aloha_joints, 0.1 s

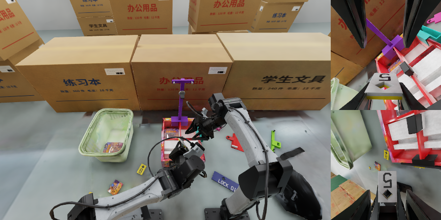R joints 8 95 99 -87 -43 27, 289 -45 262, 0 68 -73, -28 -70 -66, 45. L joints -64 61 41 -11 -54 17, 251 -1 230, 95 -9 -31, -28 -71 -65, 33. Camera -71 69 822, 68 1 -73, -1 -100 -2
[-1.111, 1.069, 0.715, -0.196, -0.938, 0.297, 0.34, 0.141, 1.661, 1.733, -1.520, -0.744, 0.474, 0.46]

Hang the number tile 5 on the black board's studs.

[-1.111, 1.069, 0.715, -0.196, -0.938, 0.297, 0.22, 0.139, 1.666, 1.742, -1.531, -0.746, 0.472, 0.47]
